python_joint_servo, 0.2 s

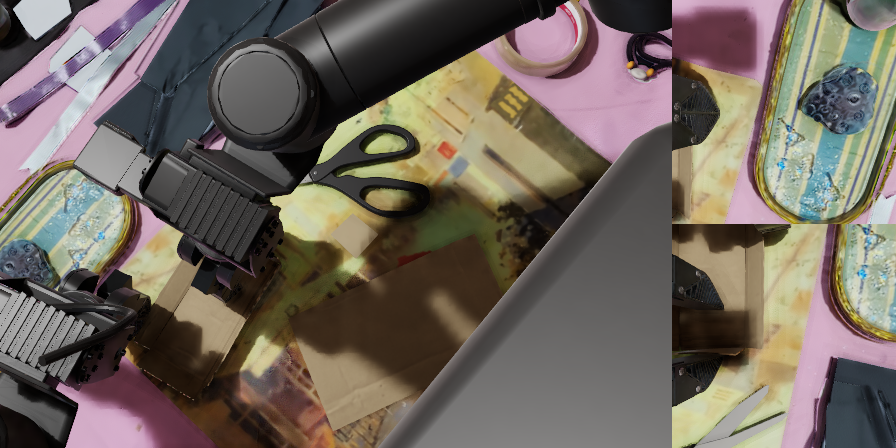R joints -54 -20 88 -86 -133 32 -71, 315 14 17, -1 2 -100, 25 -97 -3, 42. L joints -23 41 -50 -100 127 26 71, 349 129 21, 7 -17 -98, 36 -92 18, 0. Camera 151 48 898, 14 -13 -98, -70 -72 0
right.servo_j([-0.937, -0.346, 1.539, -1.501, -2.314, 0.557, -1.236])
right.gripper.move(0.042)
left.servo_j([-0.395, 0.709, -0.864, -1.750, 2.209, 0.454, 1.247])
left.gripper.move(0.000)

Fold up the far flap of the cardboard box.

right.gripper.move(0.041)
left.servo_j([-0.401, 0.724, -0.881, -1.779, 2.226, 0.439, 1.248])
